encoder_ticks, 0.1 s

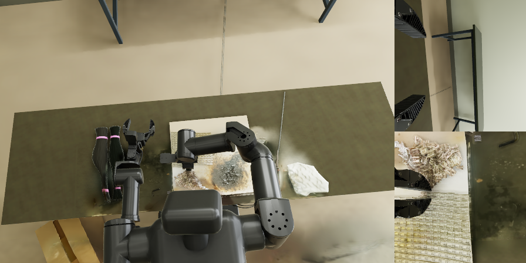R joints -75 -6 108 -86 -77 69 -7, 326 13 43, 1 0 -100, 99 -10 1, 14. L joints -1 11 -3 -89 8 11 -6, 585 236 138, 95 -14 -28, -15 -99 -2, 105. Camera 54 -21 1411, 32 -2 -95, -11 -99 -2
1195,1975,3271,1065,1172,2838,1972,14,2035,2171,2012,1035,2134,2168,1985,105

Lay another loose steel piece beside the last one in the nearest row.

1192,1973,3269,1060,1167,2842,1970,27,2035,2171,2012,1035,2134,2168,1985,105
